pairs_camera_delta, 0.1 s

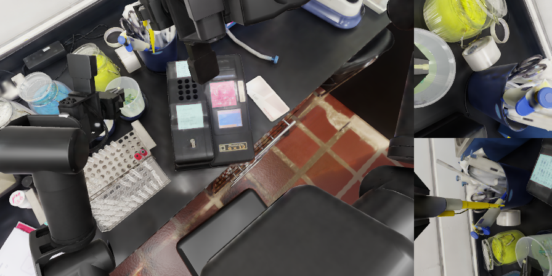R -114 -261 443, -52 -41 75, -80 54 -27, 29. L -250 -126 633, 8 -47 88, 99 11 -3, 5. Camera 674, 0 -32 -95

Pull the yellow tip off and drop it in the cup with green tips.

R: position x=+11 y=-21 z=+14 rotation rx=+5.1 ry=+0.3 rz=+0.9 grip=-29 | L: position x=-1 y=-3 z=-1 rotation rx=-1.6 ry=+0.0 rz=-0.4 grip=+15
